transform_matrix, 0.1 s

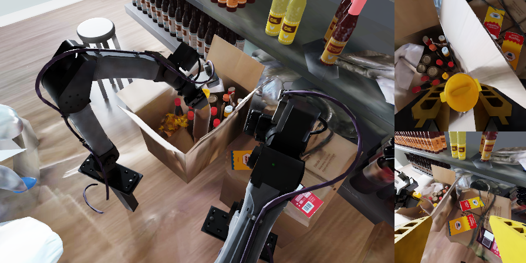R 222 -214 612, 86 14 -49, 14 -99 -5, 93. L 340 36 460, 39 -45 -80, -73 -68 3, 29. Camera -202 -189 1094, 53 24 -82, 42 -91 0
right matrix: 0.494 0.136 0.859 0.222 0.027 -0.990 0.141 -0.214 0.869 -0.047 -0.492 0.612; gripper: 0.093
left matrix: 0.562 -0.730 0.389 0.340 -0.575 -0.683 -0.451 0.036 0.595 0.029 -0.803 0.460; gripper: 0.029

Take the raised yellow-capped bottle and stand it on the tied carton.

right matrix: 0.399 0.137 0.907 0.231 0.025 -0.990 0.138 -0.206 0.917 -0.032 -0.398 0.622
left matrix: 0.544 -0.707 0.453 0.347 -0.534 -0.707 -0.463 0.034 0.648 0.010 -0.762 0.504; gripper: 0.000
